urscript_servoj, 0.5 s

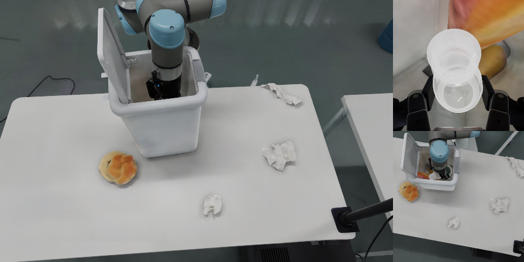R joints 136 -89 -117 -60 83 57, 438 218 176, 14 -2 -99, -19 -98 -1, 57. Camera 797 476 864, -43 -19 -88, -42 91 1
servoj([2.3702, -1.5459, -2.0454, -1.0413, 1.4482, 1.0008])
rq_move(90)

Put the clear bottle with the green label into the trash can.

servoj([2.3700, -1.5909, -2.0959, -0.9488, 1.4485, 1.0004])
rq_move(190)
